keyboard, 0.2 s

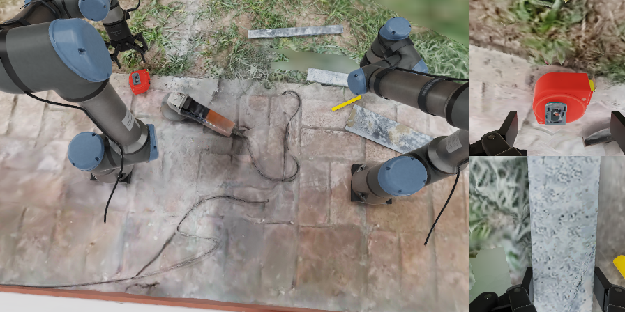R 491 1105 528, 3 100 -9, -20 -8 -98, 57. L -369 1042 567, 13 87 -48, 96 0 27, 87. Camera 1122, 1 98 21, 100 -1 0

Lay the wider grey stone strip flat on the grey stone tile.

R> r2 x14
